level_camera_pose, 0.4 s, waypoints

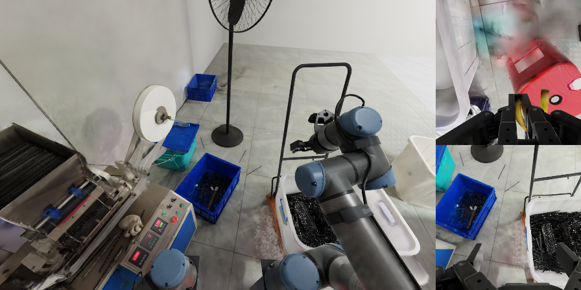R 346 534 479, 2 88 48, 100 1 -6, 88. L 165 1060 -310, 14 99 -5, 36 0 93, 11. Camera 1648, 0 72 70, 100 1 0
R586634370502588548600501494088 L541765172514599495536500593011

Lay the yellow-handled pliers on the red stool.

L570780171515599499504500600000
